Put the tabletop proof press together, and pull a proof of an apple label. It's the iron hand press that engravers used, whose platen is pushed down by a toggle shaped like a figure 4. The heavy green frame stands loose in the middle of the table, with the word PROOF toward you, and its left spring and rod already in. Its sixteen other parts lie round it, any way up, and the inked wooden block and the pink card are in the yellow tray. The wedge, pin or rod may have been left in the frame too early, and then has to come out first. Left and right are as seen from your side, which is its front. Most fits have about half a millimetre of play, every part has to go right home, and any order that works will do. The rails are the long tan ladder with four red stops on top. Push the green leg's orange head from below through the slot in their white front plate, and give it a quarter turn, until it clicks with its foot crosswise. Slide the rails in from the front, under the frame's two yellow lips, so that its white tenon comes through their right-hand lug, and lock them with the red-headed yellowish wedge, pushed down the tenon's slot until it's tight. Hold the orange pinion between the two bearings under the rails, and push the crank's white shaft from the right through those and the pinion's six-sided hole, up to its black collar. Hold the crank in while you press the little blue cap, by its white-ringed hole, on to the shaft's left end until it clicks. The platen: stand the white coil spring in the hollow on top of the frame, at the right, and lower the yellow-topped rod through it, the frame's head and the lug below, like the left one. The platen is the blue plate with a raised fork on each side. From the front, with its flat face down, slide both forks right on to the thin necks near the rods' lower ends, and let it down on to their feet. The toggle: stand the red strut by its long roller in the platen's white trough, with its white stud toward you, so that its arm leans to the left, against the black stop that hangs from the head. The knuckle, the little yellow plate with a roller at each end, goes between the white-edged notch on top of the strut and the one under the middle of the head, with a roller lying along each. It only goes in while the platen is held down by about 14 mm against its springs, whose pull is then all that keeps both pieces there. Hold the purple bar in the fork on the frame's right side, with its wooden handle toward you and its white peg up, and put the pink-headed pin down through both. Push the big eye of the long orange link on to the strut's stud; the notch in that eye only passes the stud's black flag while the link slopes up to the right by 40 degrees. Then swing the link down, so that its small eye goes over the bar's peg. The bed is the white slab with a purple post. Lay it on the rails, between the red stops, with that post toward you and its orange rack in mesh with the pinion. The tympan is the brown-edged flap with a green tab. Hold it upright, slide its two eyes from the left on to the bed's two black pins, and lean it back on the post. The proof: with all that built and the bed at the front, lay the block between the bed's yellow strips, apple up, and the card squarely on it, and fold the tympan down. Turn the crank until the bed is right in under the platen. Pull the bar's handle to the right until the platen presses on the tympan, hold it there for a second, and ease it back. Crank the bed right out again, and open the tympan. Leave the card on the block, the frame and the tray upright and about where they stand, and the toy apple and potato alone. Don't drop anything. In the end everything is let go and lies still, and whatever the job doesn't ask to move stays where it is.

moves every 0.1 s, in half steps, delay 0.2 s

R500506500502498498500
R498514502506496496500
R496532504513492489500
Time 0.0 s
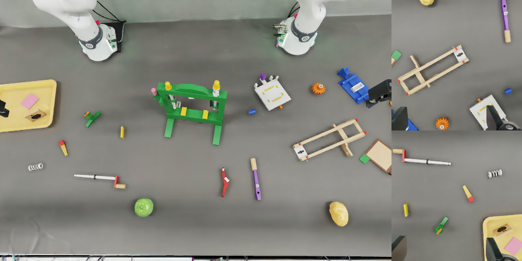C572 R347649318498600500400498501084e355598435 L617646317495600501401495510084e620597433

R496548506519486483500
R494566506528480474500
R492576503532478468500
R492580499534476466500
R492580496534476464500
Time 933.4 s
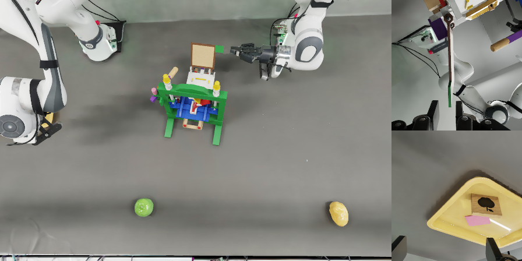C572 R326717351461578549422500438084e376606421 L527707412401500517485457411020e613595439

R439552488504510498500e502544438
R437556486504512496500
R433558488504512496500
R443550488504510496500
R447546489504508496500
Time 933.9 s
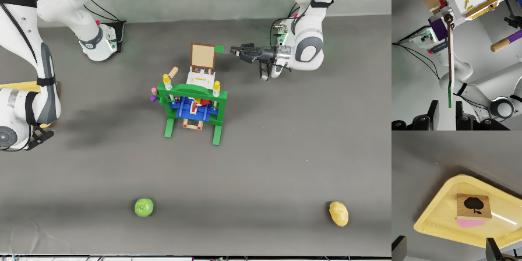C572 R314726350462576552418499442084e377612412 L527707412401500517485457411020e613595439

R457542489504506496500
R463538490502506496500
R467534490502506496500
R472528492502506494500
R476524492502504494500
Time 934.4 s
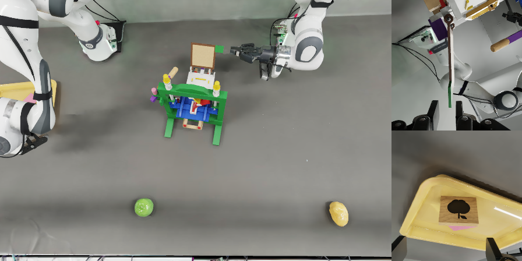C572 R304732349462574556416498446084e376619404 L527707412401500517484457411020e613595439

R484520495501504492500
R488518495501504492500
R488518497501504492500
R486520497501504492500
R482520497501504492500
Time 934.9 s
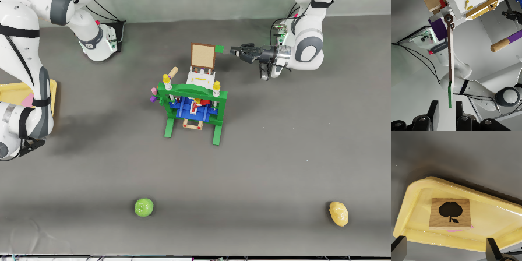C572 R301735348463573557415497448084e375623400 L527707412401500517484457411020e613595439

R484520497501502492500
R490516497500502494500
R494514498501502492500
R498512498501502492500
R498510500499502492500
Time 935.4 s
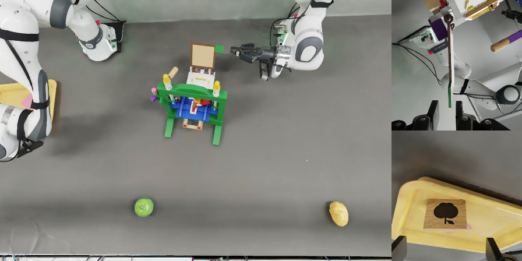C572 R298736348463573558414497449084e374624398 L527707412401500517484457411020e613595439

R498510500501502492500
R496508502500502494500
R496504500
hold
hold
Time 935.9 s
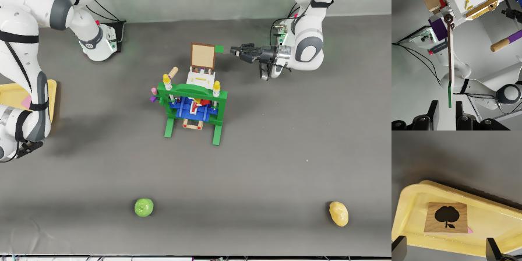C572 R299738347466574558414500449084e374625398 L527707412401500517484457411020e613595439

hold
R502496502
R502496504
R502496504
R502498504
R504498502
R504498502
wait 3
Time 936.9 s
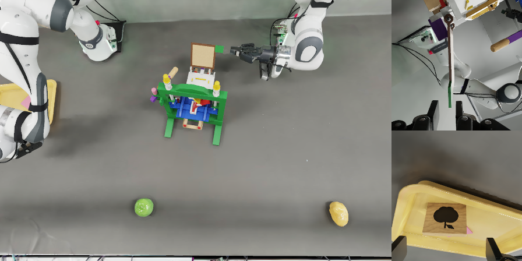C572 R298738347466574558414500450084e374625397 L527707412401500517484457411020e613595439

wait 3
R498506506
R497510510
R497522522
R494534532500502500500
R492544538
R489548539496504500500
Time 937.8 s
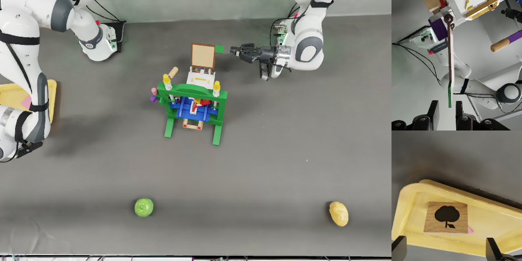C572 R298738348466574559414501450084e374626397 L527707412401500517484457411020e613595439

R490542529
R490536525
R491532519
R491530517
R493526514
